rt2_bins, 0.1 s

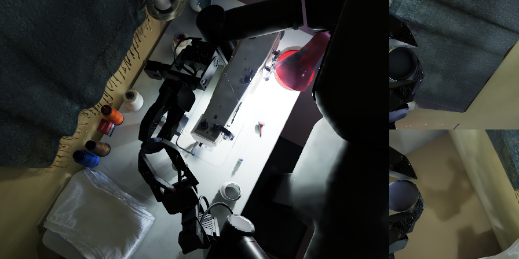R 313 116 324, -1 100 8, -42 7 -91, 53. L 298 125 338, 76 -48 43, -60 -78 19, 52. Camera 179 149 1000, 8 -16 -98, -88 -47 0

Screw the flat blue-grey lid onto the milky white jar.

0 128 128 128 128 128 128 225 128 128 128 128 128 128 212
